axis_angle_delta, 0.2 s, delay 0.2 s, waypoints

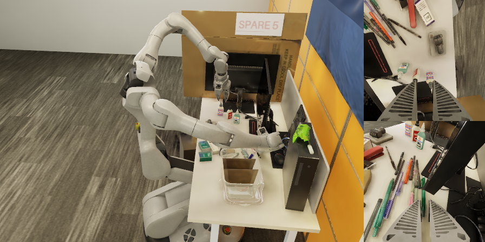R 393 -7 27, 15 69 -71, 97 3 23, 19. L 252 319 195, 18 29 -94, -86 52 0, 37. Base. Camera -363 -1379 1245, 17 81 -56, 98 -20 0

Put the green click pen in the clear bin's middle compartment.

right position: 0.0 0.4 -0.4; rotation: 0.20 -0.31 0.93 0.2; gripper: 1.9
left position: 0.0 0.0 0.0; rotation: -0.62 -0.51 0.60 0.1; gripper: 3.8
base: 0.0 0.0 0.0
